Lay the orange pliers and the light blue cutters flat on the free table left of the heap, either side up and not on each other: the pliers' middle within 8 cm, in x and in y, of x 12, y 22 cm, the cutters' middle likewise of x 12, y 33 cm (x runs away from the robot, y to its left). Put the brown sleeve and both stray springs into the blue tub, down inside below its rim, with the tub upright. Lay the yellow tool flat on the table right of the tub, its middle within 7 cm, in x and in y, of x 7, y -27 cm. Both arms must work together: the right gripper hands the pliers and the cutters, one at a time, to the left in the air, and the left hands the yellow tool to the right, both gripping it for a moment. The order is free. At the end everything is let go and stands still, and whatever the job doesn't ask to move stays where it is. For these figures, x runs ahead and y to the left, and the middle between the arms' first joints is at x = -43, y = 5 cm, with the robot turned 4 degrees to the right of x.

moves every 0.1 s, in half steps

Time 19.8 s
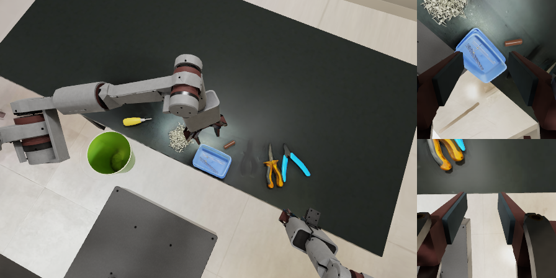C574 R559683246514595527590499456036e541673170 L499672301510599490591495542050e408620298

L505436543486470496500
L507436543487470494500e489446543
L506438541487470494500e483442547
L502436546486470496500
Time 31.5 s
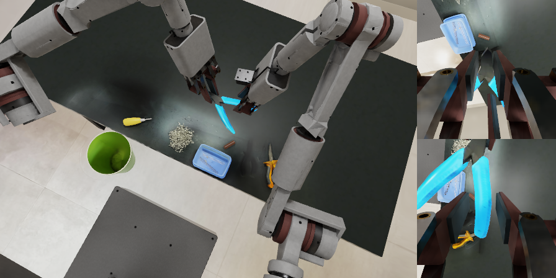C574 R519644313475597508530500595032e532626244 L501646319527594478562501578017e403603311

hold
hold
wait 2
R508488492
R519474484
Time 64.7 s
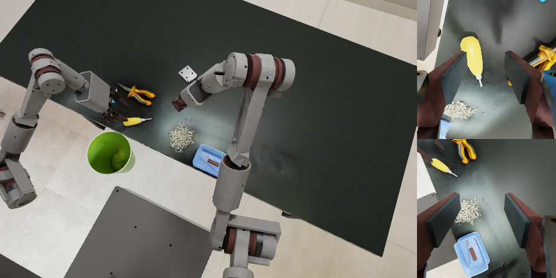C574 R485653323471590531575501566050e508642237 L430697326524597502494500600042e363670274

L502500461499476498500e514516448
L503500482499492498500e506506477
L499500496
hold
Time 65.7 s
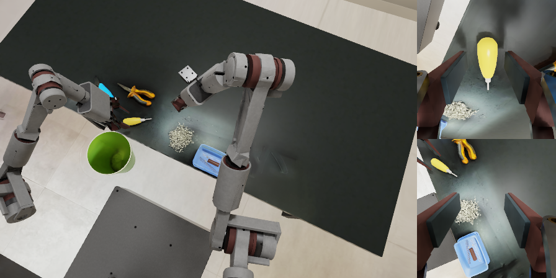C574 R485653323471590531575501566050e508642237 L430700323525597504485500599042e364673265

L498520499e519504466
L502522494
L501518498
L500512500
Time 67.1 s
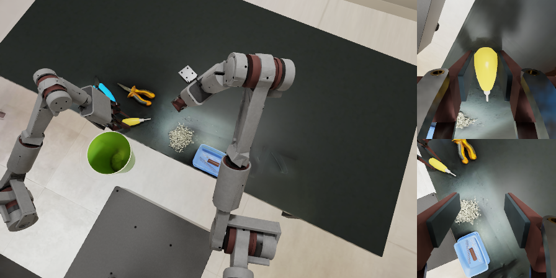C574 R485653323471590531575501566050e508642237 L429702322524597503483501599025e367673262

L530440506500516500490
L551440509500530500490
L561444512502534499490
L563452511502534499490
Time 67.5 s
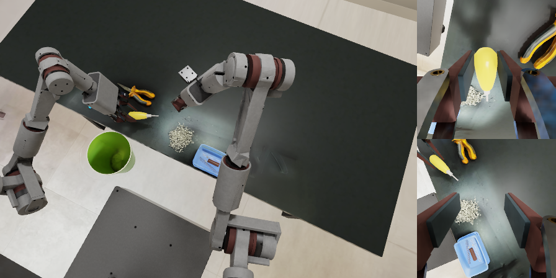C574 R485653323471590531575501566050e508642237 L440691323525597499504500600025e375666273

L565454511500534500490e521456578
L565452511500536500490e514448587
L560454516502536501490
L560456514502534501490
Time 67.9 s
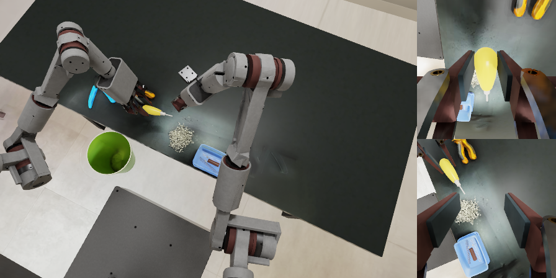C574 R485653323471590531575501566050e508642237 L453682325524597491531501595025e380655288

L563452513500534500490e524434573
L565452511500536500490e521426576
L560454514502536501490
L563452513502534501490
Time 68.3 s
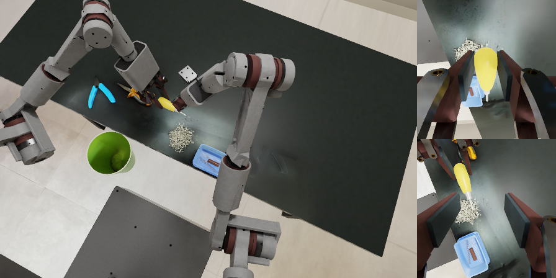C574 R485653323471590531575501566050e508642237 L465674327521597486552501585025e386643300

L564452509500534500490e534412550
L562454508501534498490e530404551
L548462513502528501490
L537472510502520501490
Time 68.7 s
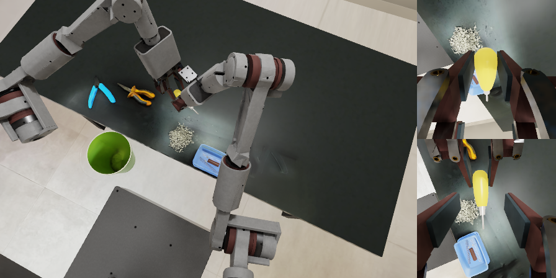C574 R485653323471590531575501566050e508642237 L478664329517597481573501569025e394624309

L522480504502512501490
L506492502e499482512
Le493494511
hold
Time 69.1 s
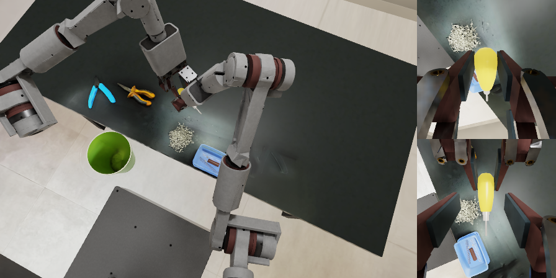C574 R485653323471590531575501566050e508642237 L480663329516597480575501566025e395619310

hold
hold
hold
hold
L499484498
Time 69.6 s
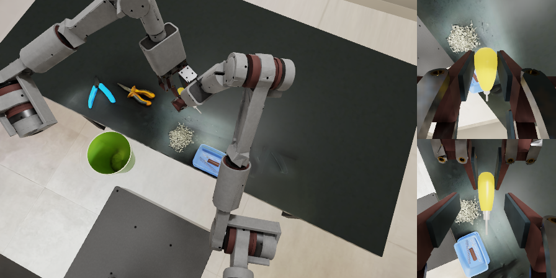C574 R485653323471590531575501566050e508642237 L480662329516597481575501566025e395619311

L497466495500498500490
L497460497
L497464497e488476522
L498474499e485474525
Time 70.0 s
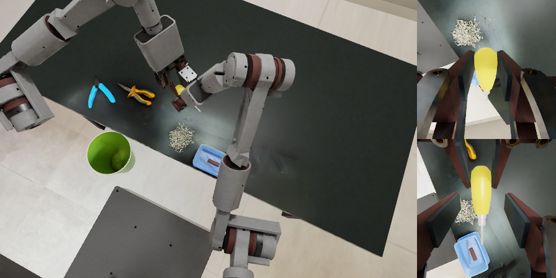C574 R485653323471590531575501566050e508642237 L480655328516597480575501567025e395615312

L497478505
L499488502
hold
hold
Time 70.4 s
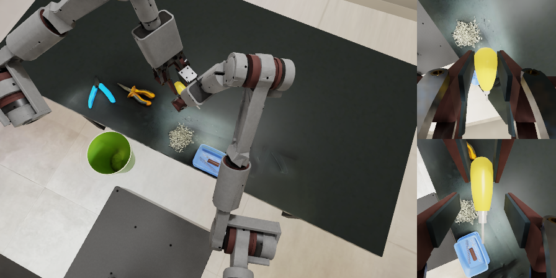C574 R485653323471590531575501566050e508642237 L479653328516597481574501567025e394613314

hold
R498500499500500500460
R500500500500500500460
R500500500500500500460
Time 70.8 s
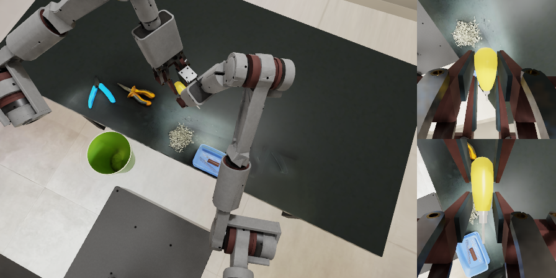C574 R485653323471590531575501566023e508642237 L479653328516597481574501567025e394613314

R500500500500500500478
R500498500500500500478
R500500500500500500478
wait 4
L500500500500498500519
L500500500500498500519
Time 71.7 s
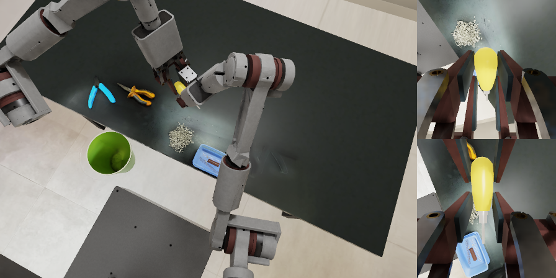C574 R485653323471590531575501566023e508642237 L479653328516597481574501567032e394613314

L500500500500500500517
L500500500500500500505
hold
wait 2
L494486509
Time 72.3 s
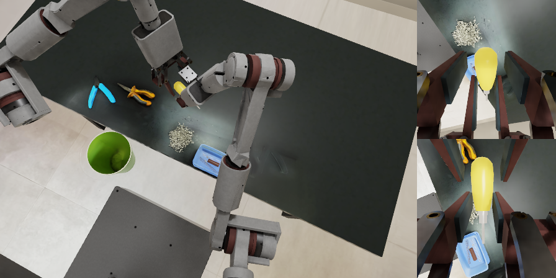C574 R485653323471590531575501566023e508642237 L479652329516597481574501567042e394613314

L485474517
L479466523
L479464525
L481464526e482470522
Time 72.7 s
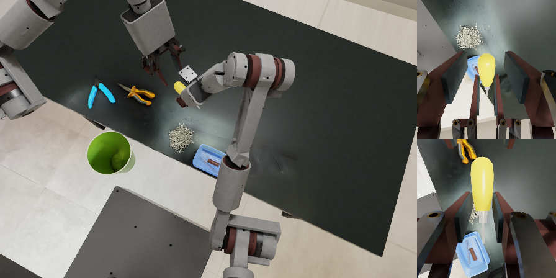C574 R485653323471590531575501566023e508642237 L475645333517597481574501567042e393609317

L481466524e482470522
L488482515
L497496505
hold
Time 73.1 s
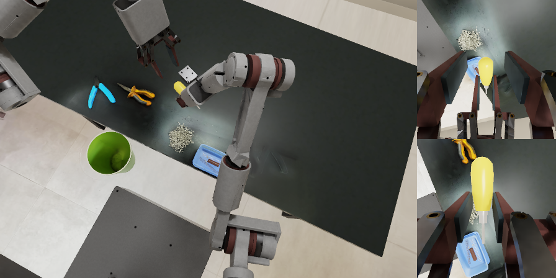C574 R485653323471590531575501566023e508642237 L473642335517597481574501567042e391606319

hold
R525522492e510518486
R587576469500500506490e540556449
R662640429500502508490e573598397
R713680383499504504490e588616354
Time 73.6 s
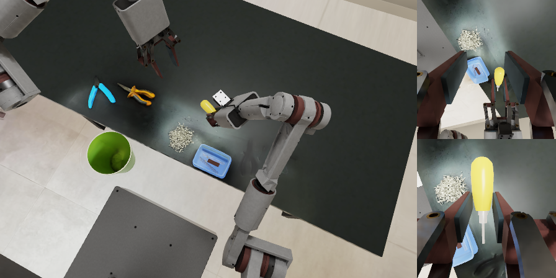C574 R509672313468589532574502567023e518655222 L473642335517597481574501567042e391606319

R716676350499504498490e583602334
R688646345498504493490e571576341
R621588387498502493490e545542392
R552534452e518514455
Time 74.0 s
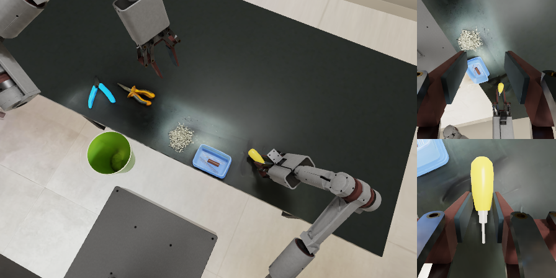C574 R541697287472591532575501566023e531669195 L473642335517597481574501567042e391606319

R511508490
hold
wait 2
R500512500
R500524500
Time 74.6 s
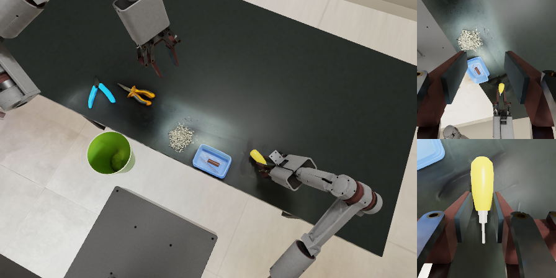C574 R542699287472590532575500566023e531670194 L473642335517597481574501567042e391606319

R499528498
R499528498
R498522499
R498514499
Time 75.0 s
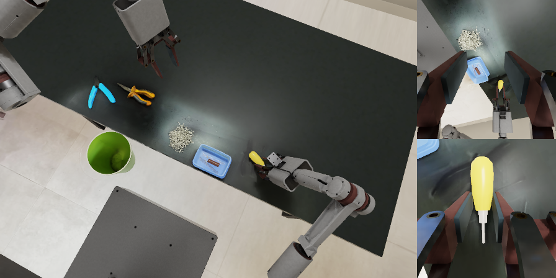C574 R542704287472590532575500566023e530671192 L473642335517597481574501567042e391606319

R500508500
R500506500
R500502500500500500520
R500500500500500500520
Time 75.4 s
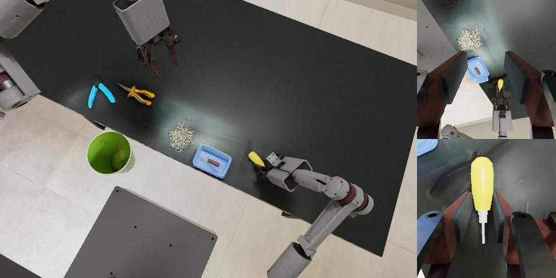C574 R542704287472590532575500566030e530671192 L473642335517597481574501567042e391606319

R500500500500500500517
hold
hold
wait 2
R500480500
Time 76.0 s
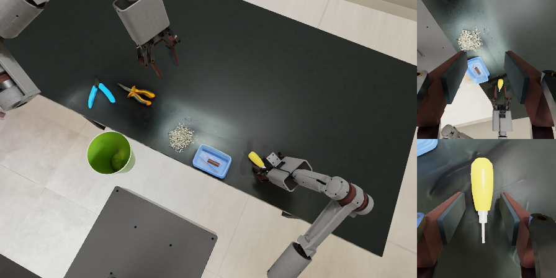C574 R542704287472590532575500566040e530671192 L473642335517597481574501567042e391606319

R500458500
R501440502
R502430501
R501434502
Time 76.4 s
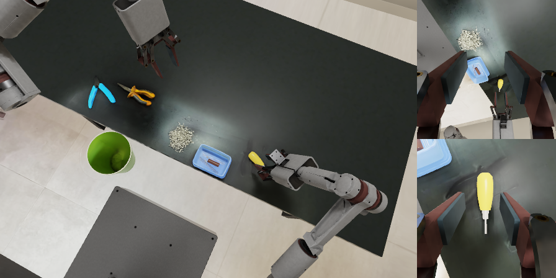C574 R541692286472591532575500566040e532669197 L473642335517597481574501567042e391606319

R501440502
R501466502
R501490502
hold
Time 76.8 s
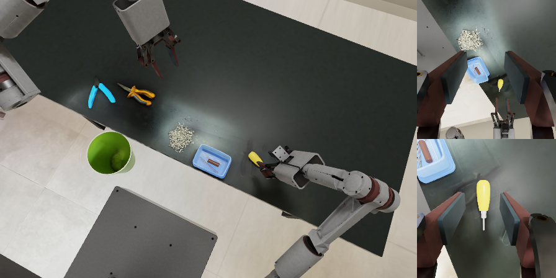C574 R542686287472590532575499566040e533667200 L473642335517597481574501567042e391606319

hold
hold
hold
hold
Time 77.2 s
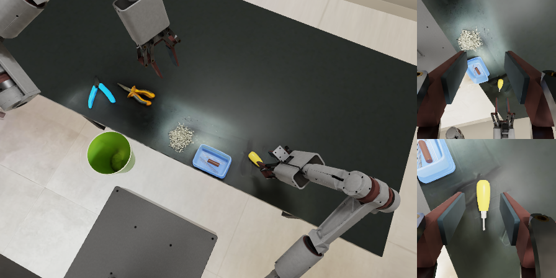C574 R542686287472590532575499566040e533667200 L473642335517597481574501567042e391606319

hold
hold
hold
hold
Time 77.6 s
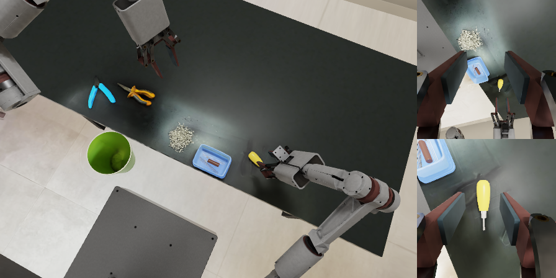C574 R542686287472590532575499566040e533667200 L473642335517597481574501567042e391606319

hold
hold
hold
hold
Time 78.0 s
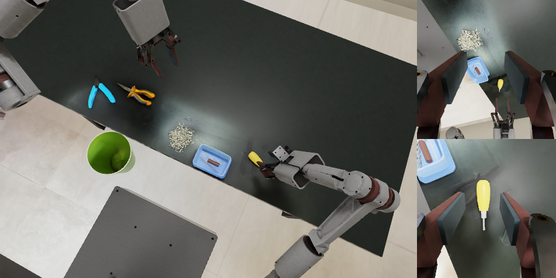C574 R542686287472590532575499566040e533667200 L473642335517597481574501567042e391606319

done
